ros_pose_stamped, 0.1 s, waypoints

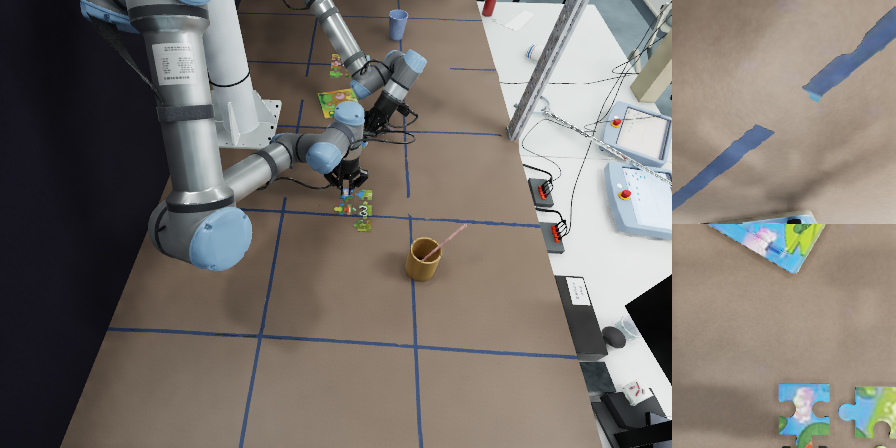R 392 -341 47, 0 0 -100, 100 -1 0, 21. L 450 -77 19, -49 -43 -76, 66 -75 0, 0. Camera 408 -1134 1004, -3 57 -82, 100 5 0
right_pose: {position: {x: 0.3916, y: -0.3408, z: 0.0466}, orientation: {x: -0.711, y: -0.703, z: 0.000, w: 0.001}}
right_gripper: {position: 0.0211}
left_pose: {position: {x: 0.4497, y: -0.0765, z: 0.0187}, orientation: {x: 0.878, y: 0.328, z: -0.325, w: 0.124}}
left_gripper: {position: 0.0000}

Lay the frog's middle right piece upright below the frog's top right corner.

right_pose: {position: {x: 0.3921, y: -0.3401, z: 0.0491}, orientation: {x: -0.713, y: -0.701, z: 0.000, w: 0.001}}
right_gripper: {position: 0.0206}
left_pose: {position: {x: 0.4488, y: -0.0738, z: 0.0153}, orientation: {x: 0.878, y: 0.328, z: -0.326, w: 0.122}}
